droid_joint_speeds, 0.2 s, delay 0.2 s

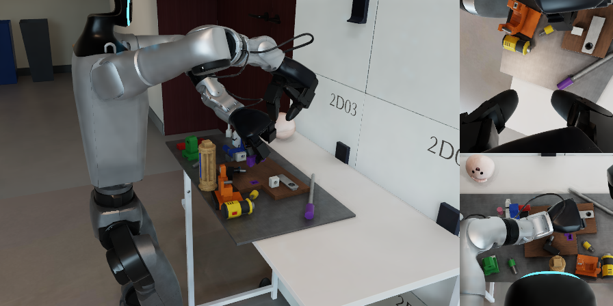R joints -106 -69 100 -13 15 47 30, 331 -163 221, -23 -7 -97, 93 26 -24, 34, tips -16 63 128, -16 106 125, -50 44 59. L joints -90 20 -122 16 6 11 28, 332 -41 72, 25 3 -97, 11 -99 0, 12, tips 7 74 121, 9 94 127, 46 41 54. Camera -90 -920 514, 34 85 -40, 93 -37 1

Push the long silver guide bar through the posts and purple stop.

[0.00, 0.00, 0.00, 0.00, 0.00, 0.00, 0.00, 0.58, 0.000, 0.000, 0.000, 0.000, 0.000, 0.000, 0.000, 0.000, 0.000, 0.11, -0.11, -0.03, 0.17, 0.03, -0.01, 0.05, 1.00, 0.000, 0.000, 0.000, 0.000, 0.000, 0.000, 0.000, 0.000, 0.000]
